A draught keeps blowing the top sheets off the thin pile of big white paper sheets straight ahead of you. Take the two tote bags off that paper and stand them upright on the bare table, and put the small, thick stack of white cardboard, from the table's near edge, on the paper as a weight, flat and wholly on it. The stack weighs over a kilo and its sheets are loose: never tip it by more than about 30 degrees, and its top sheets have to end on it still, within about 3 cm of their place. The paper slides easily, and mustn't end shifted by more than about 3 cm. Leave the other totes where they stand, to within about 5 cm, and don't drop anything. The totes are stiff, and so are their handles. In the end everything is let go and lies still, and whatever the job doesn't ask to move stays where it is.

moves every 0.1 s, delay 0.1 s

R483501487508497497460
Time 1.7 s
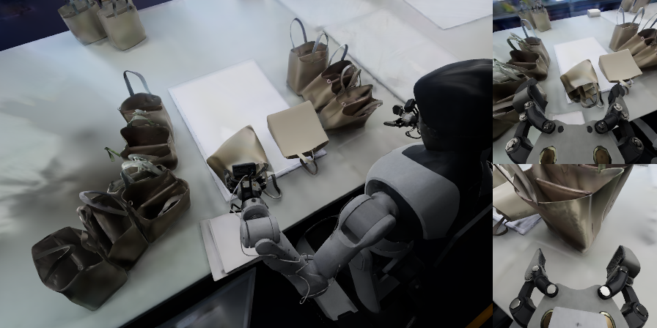C560 R682772488421527555557500582121e737747372 L494698364480523595598503520120e551743283

R467502475515495493460
R449502463520492492460e491500471
R444501459524491491476e499492472
R440506451523489489488
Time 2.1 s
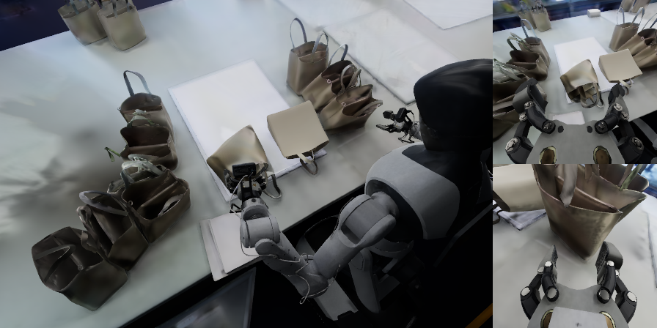C560 R669772479420522556550473582073e734748365 L494698364480523595598503520120e551743283

R441505451523490490500
R440503452524490490500
R441504452523490490500
R440503453523490490500
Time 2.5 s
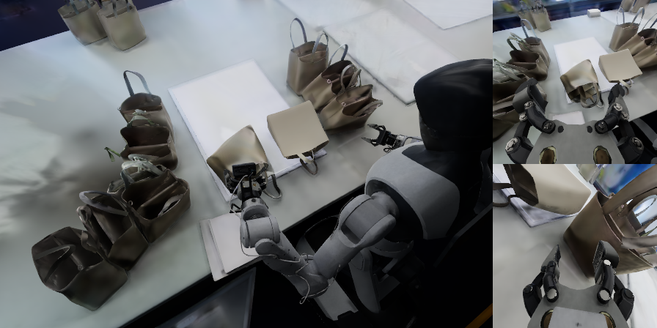C560 R645773461416517552531437571066e732746357 L494698364480523595598503520120e551743283

R441504453523490490500
R441504453523490491500
R441502454523490491500
R441503455523490490500
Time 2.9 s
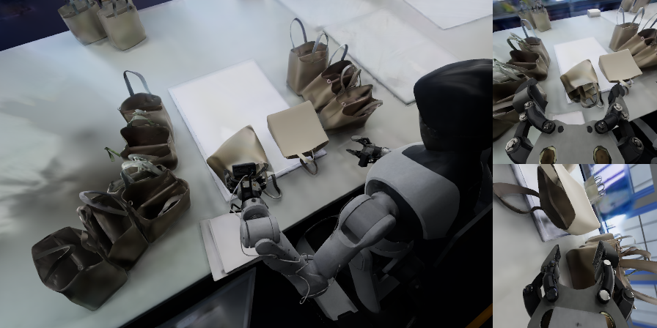C560 R622775442412514546510412546066e730748356 L494698364480523595598503520120e551743283

R442503456523491490500
R448502461521492492500e491515526
R454501465518492493500e498515544
R465502472515493494500
